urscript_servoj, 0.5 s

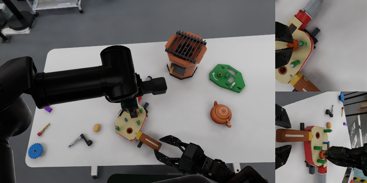R joints 24 -34 22 -132 -4 27 27, 296 -9 60, 43 75 -50, 87 -50 0, 39. L joints -92 24 -104 -97 65 75 -20, 427 89 74, 0 -1 -100, -98 -19 0, 11. Camera 155 -3 854, 42 9 -90, 3 -100 -9
servoj([0.4148, -0.5864, 0.3765, -2.2954, -0.0641, 0.4796, 0.4642]) # right
rq_move(151) # right
servoj([-1.6122, 0.4142, -1.8098, -1.6909, 1.1295, 1.3022, -0.3543]) # left
rq_move(225) # left

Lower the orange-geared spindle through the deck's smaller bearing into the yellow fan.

rq_move(150) # right
servoj([-1.6231, 0.4176, -1.8047, -1.6989, 1.1371, 1.3116, -0.3530]) # left
rq_move(184) # left
